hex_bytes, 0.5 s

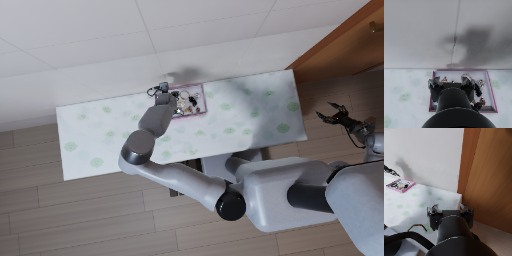R 712 1054 197, -45 62 65, 84 3 54, 88. L -141 1175 304, -7 91 41, 98 0 18, 87. Camera 1284, 0 100 8, 100 0 0

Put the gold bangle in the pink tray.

80080080080080080000082F6A37A2800800800009
